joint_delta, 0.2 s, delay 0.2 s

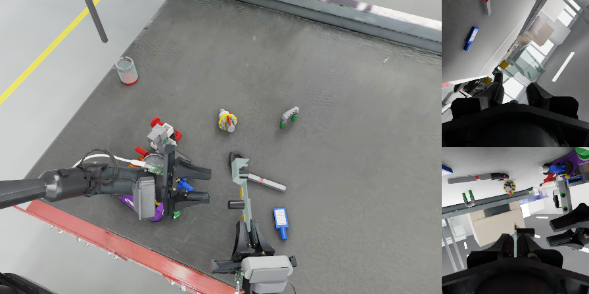R joints -1 74 -11 -36 -55 32, 307 -186 139, 88 45 -13, -42 88 24, 3. L joints -24 108 -59 56 -57 16, 350 -80 169, 31 -95 -6, 60 15 79, 32. Camera 131 -195 760, 46 17 -87, 35 -94 0

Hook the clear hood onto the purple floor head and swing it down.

R500500500500500500497 L490519501501477510501
